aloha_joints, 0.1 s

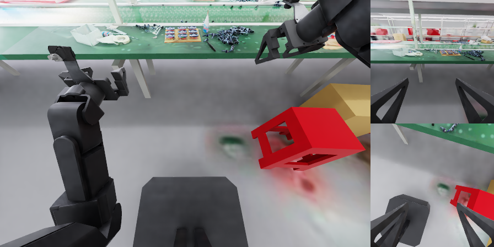R joints -68 52 58 -115 -68 -38 88, 570 -240 161, 41 13 -90, 30 -95 0, 99. L joints 3 -11 9 130 14 0 -48, 530 263 141, 100 -1 -8, -1 -100 0, 99. Torso joints 160. Base. Camera 217 27 368, 50 0 -87, 0 -100 0
[0.054, -0.188, 0.149, 2.266, 0.247, 0.005, -0.846, 0.99, -1.191, 0.907, 1.013, -1.999, -1.195, -0.664, 1.544, 0.99, 0.160, 0.000, 0.000, 0.000]

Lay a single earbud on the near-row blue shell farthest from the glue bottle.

[0.054, -0.188, 0.149, 2.266, 0.247, 0.005, -0.846, 0.98, -1.191, 0.907, 1.013, -1.999, -1.195, -0.664, 1.544, 0.99, 0.160, 0.008, 0.000, 0.000]
